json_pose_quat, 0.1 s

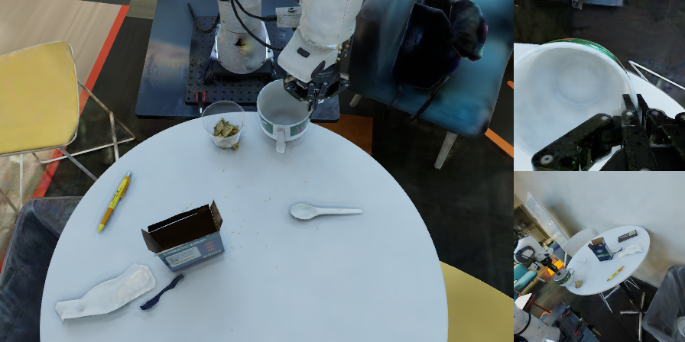R 336 159 89, -4 2 -100, -3 100 2, 6. Camera 814 39 725, -45 0 -89, 0 100 0
{"arm": {"position": [0.336, 0.159, 0.089], "rotation": [0.021, 0.017, -1.000, -0.010], "gripper": 0.006}}

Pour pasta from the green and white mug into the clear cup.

{"arm": {"position": [0.352, 0.163, 0.090], "rotation": [-0.001, 0.002, -1.000, 0.002], "gripper": 0.000}}
